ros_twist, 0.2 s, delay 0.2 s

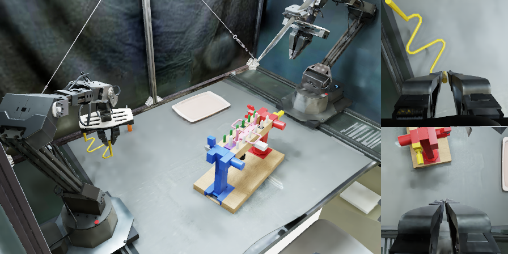R -2 -289 304, -1 44 -90, 100 1 -1, 0. L 192 308 113, 25 -7 -97, -32 -95 -1, 6. Camera -573 586 755, 63 -49 -60, -62 -79 0

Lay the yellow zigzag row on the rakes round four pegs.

right_twist: {linear: {x: 0.000, y: 0.000, z: 0.000}, angular: {x: 0.00, y: 0.00, z: 0.00}}
right_gripper: {position: 0.000}
left_twist: {linear: {x: -0.044, y: -0.144, z: 0.118}, angular: {x: 0.01, y: 0.02, z: -0.70}}
left_gripper: {position: 0.000}
